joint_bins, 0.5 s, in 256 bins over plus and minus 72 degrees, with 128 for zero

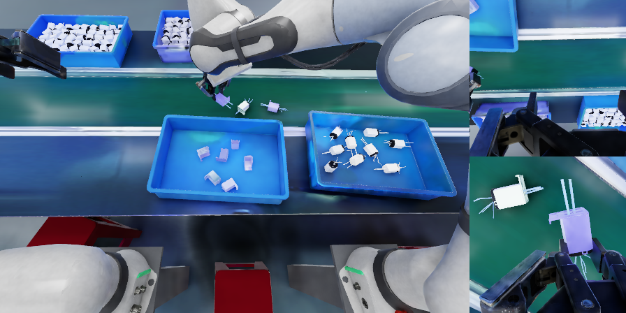R joints 17 50 29 -77 -28 120 16, 586 99 86, 1 -4 -100, -58 82 -3, 30. L joints 5 -62 6 -160 2 125 8, 344 399 387, 44 2 -90, -1 100 2, 88. Camera 35 52 655, 46 -2 -89, -1 -100 2

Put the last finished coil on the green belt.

130 135 124 130 127 134 131 1 128 128 128 128 128 128 128 254
